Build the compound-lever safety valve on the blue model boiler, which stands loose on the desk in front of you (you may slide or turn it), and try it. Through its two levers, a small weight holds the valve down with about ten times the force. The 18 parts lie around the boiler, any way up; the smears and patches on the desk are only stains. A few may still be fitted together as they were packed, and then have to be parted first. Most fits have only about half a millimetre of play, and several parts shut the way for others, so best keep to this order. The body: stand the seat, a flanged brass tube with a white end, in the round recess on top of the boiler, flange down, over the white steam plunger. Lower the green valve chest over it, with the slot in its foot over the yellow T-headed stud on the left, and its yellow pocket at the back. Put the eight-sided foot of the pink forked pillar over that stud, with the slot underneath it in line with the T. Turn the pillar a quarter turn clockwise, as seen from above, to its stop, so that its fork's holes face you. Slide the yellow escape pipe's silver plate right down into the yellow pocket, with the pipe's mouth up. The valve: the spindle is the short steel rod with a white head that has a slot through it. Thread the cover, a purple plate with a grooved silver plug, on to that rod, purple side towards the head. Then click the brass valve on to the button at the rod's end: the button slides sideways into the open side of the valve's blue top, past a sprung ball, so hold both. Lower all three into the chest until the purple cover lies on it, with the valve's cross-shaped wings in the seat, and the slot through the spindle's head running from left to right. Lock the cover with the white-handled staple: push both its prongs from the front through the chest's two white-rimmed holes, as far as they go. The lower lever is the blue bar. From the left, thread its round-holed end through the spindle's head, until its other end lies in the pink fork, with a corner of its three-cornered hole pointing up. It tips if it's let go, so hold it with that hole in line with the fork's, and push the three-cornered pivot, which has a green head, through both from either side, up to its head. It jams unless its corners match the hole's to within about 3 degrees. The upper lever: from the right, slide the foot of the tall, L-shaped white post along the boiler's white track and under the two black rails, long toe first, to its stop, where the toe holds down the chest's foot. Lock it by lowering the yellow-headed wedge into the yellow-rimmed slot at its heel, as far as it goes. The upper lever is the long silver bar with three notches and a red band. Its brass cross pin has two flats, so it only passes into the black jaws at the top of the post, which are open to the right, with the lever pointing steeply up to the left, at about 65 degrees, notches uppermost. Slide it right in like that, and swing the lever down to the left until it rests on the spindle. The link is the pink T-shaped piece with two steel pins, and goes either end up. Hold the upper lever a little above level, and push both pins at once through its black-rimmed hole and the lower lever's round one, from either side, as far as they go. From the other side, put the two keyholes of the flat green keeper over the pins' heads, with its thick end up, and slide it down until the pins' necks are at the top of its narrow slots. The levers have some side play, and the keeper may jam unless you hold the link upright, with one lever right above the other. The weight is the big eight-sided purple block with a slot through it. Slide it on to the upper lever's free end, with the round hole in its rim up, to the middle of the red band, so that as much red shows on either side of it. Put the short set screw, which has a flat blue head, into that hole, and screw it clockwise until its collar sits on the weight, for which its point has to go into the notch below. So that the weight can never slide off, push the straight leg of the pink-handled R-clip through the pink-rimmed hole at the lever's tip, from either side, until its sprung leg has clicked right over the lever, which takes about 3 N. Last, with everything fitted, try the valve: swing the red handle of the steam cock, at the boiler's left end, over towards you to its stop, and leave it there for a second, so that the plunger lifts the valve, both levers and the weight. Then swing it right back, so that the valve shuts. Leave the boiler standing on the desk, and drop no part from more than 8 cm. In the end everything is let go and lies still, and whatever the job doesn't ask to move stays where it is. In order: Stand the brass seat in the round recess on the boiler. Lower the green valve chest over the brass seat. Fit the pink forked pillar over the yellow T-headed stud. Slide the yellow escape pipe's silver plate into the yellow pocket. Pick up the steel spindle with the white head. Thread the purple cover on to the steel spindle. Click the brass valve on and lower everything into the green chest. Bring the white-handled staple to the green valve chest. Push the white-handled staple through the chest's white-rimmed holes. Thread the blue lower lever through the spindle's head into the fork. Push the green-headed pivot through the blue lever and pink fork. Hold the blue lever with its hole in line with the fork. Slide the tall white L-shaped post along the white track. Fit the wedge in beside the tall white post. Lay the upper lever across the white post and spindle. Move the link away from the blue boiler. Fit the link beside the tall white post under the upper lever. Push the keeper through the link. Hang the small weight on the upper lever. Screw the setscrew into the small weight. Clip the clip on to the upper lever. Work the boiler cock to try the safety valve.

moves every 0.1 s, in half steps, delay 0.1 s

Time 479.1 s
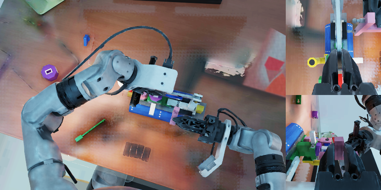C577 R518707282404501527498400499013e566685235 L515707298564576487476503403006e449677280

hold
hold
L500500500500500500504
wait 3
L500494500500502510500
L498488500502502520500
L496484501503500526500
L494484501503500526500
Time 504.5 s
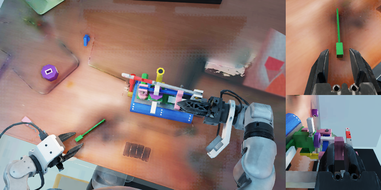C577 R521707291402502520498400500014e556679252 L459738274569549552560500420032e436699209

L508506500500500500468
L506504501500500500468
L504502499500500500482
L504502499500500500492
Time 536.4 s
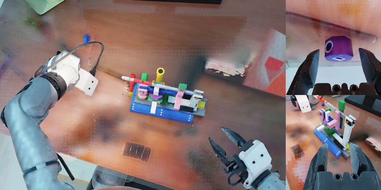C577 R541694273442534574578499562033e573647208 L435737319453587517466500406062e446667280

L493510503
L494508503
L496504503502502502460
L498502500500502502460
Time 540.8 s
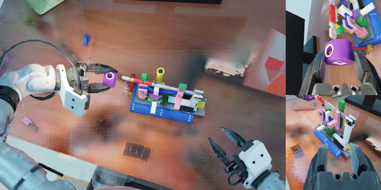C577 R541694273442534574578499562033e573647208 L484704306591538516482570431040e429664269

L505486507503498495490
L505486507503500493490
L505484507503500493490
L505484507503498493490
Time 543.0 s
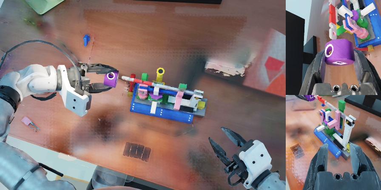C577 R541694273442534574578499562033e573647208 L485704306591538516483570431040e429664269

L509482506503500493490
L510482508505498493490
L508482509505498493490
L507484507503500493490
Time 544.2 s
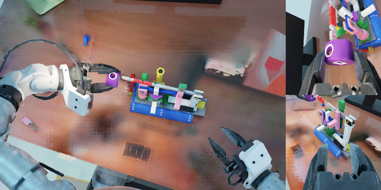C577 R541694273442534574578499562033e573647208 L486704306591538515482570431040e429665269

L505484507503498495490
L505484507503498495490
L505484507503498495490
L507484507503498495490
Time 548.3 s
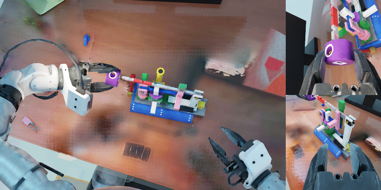C577 R541694273442534574578499562033e573647208 L486704307592537515483571432040e429665269

L507484507
L506484509503498495490
L507484507503498495490
L507482507503498493490
L505482507505500493490
L506482509505500493490
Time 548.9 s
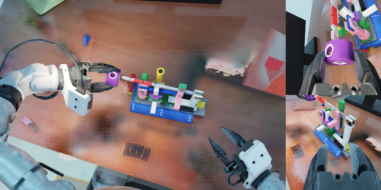C577 R541694273442534574578499562033e573647208 L486704307592537516483571431040e429665269

L507482507505500493490
L507484507503498495490
L507486507
L507486507
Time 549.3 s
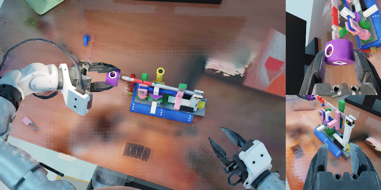C577 R541694273442534574578499562033e573647208 L486703307592537516483571432040e430665269

L505484507503498495490
L507484507503500495490
L507484507503500493490
L507484507503500493490
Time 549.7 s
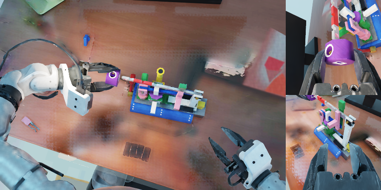C577 R541694273442534574578499562033e573647208 L486704307592537516483571432040e429664269

L505484507503498493490
L505484507503498495490
L505486505503498495490
L505486507503498495490
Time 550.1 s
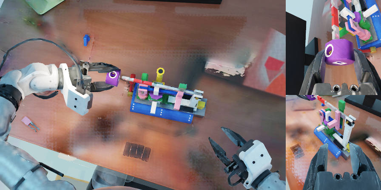C577 R541694273442534574578499562033e573647208 L486703307592537516483571432040e430665269

L507484507503500493490
L505484507503498493490
L507484507503498493490
L505486507503498495490
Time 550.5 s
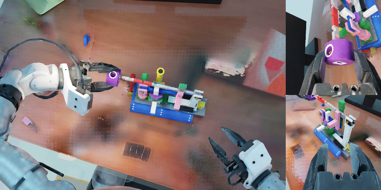C577 R541694273442534574578499562033e573647208 L486703307592537515483571432040e430665269

L505486507
L505486505
L505486505
L505484507503500495490
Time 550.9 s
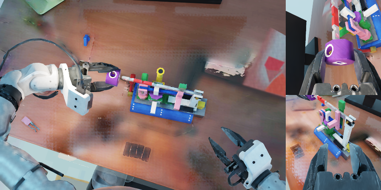C577 R541694273442534574578499562033e573647208 L486703307592537516483571432040e429665269

L505484507503498495490
L507484507503500493490
L507484507503498493490
L507482507503498493490
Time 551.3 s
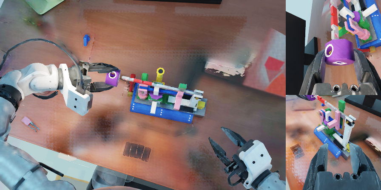C577 R541694273442534574578499562033e573647208 L486704307592537515483571432040e429664269

L505484507503498493490
L507484507503498493490
L507484507503498493490
L507484507503498493490
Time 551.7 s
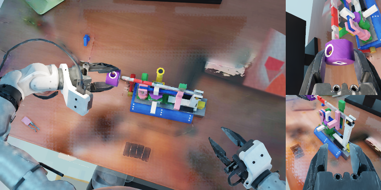C577 R541694273442534574578499562033e573647208 L486703307592537516483571432040e429665269

L505486507503498495490
L505486507
L509484506503500495490
L513484506503500495490
L511484506503500495490
L511484504503500493490
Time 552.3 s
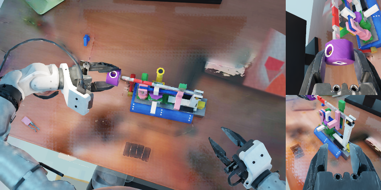C577 R541694273442534574578499562033e573647208 L486703307592537516483571432040e429664269

L509484506505500493490
L509484506505500493490
L509484504503500495490
L507486505
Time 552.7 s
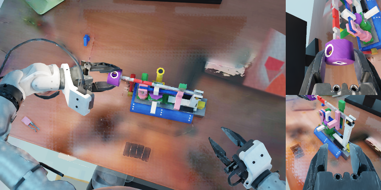C577 R541694273442534574578499562033e573647208 L487703307592536516483571432040e430664269

L507486505
L505486505503500495490
L505486507503498495490
L505486505503498495490
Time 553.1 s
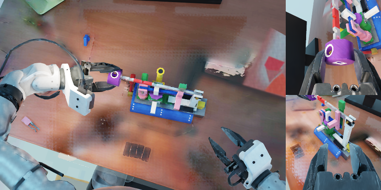C577 R541694273442534574578499562033e573647208 L487703307592536516483571432040e430664269

L507486505503500495490
L505484507503500495490
L505484507503500495490
L507484507503498493490
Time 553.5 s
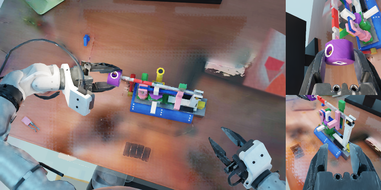C577 R541694273442534574578499562033e573647208 L487703307592537516483571432040e430664269

L507484507503498493490
L507484507503498493490
L507486507503500495490
L507484507503500493490
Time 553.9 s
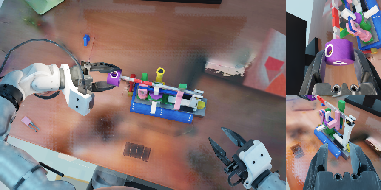C577 R541694273442534574578499562033e573647208 L487703307592537516483571432040e430664269

L507484505503500493490
L505484505503498493490
L507486505503498495490
L505486507503498495490
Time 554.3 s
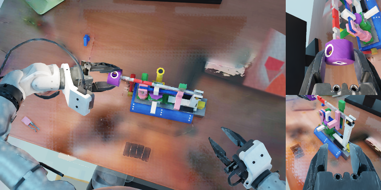C577 R541694273442534574578499562033e573647208 L487703307592536516483572432040e430664269

L505486507
L505484507503498493490
L507484507503500493490
L509484506503500493490
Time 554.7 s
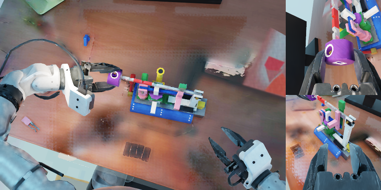C577 R541694273442534574578499562033e573647208 L487703307592537516483571432040e430664269

L511484506503498493490
L515484505503498493490
L517484505503498495490
L515482505
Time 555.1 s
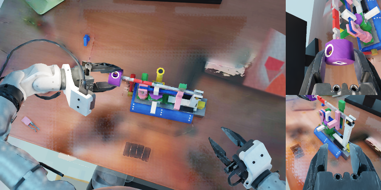C577 R541694273442534574578499562033e573647208 L487703307592536516484571432040e430664269

L517482505503500495490
L517482505503500493490
L517482505503498493490
L519480502503500493490
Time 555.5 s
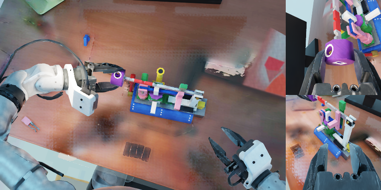C577 R541694273442534574578499562033e573647208 L489703307592536516484571432040e430664270

L521482502503500495490
L519482502505500495490
L519484502505500495490
L517484503503500495490
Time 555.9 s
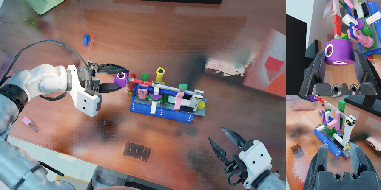C577 R541694273442534574578499562033e573647208 L491703306592536516484571432040e430664270

L517482505503498495490
L521482504503500495490
L521482502503500493490
L519484504505500493490
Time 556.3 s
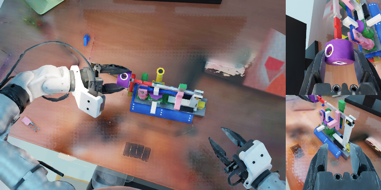C577 R541694273442534574578499562033e573647208 L492703306592537516484571432040e430663270

L519482502505500493490
L521482502503500495490
L521484502
L519482502503500495490
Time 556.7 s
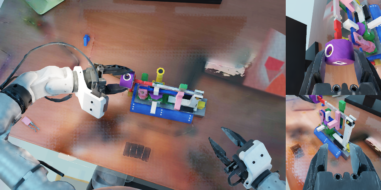C577 R541694273442534574578499562033e573647208 L494703305592536516484571432040e430663270

L519484502503500493490
L519482502503500493490
L520482500503500495490
L522482500503500495490
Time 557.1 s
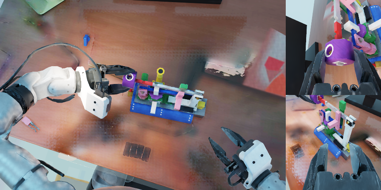C577 R541694273442534574578499562033e573647208 L496703306592536517484571432040e431663270

L522484498503502495490
L521484502503500495490
L521484502505502495490
L520482500503502493490
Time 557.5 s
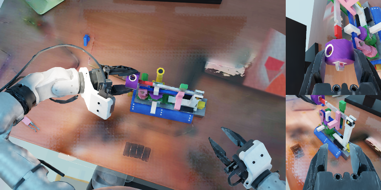C577 R541694273442534574578499562033e573647208 L497703305591537517484571432040e431663271

L524482497503502493490
L500500500500500500490
L500500500
L504498499
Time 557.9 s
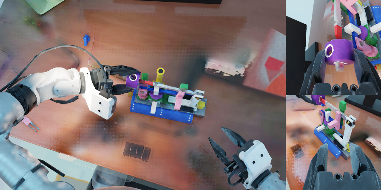C577 R541694273442534574578499562033e573647208 L498703305591537518485571432040e431663271

L504496501
L504496501
L504496499
L502490500
L500486498
